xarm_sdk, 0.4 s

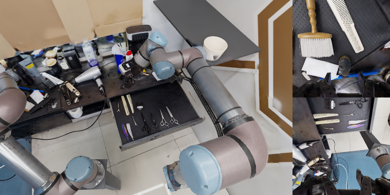R 381 109 372, -11 60 -79, -98 -18 1, 58. L 544 892 82, 36 -20 -91, 42 91 -3, 65. Camera -134 -2 1035, 54 -2 -84, -3 -100 1
right.set_servo_cartesian([381.4, 109.4, 371.7, 179.5, 37.9, -80.1])
right.set_gripper_position(562)
left.set_servo_cartesian([543.5, 892.3, 82.2, -178.2, 24.2, 155.6])
left.set_gripper_position(632)

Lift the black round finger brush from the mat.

right.set_gripper_position(564)
left.set_servo_cartesian([554.2, 889.7, 80.2, -178.3, 23.2, 155.9])
left.set_gripper_position(627)
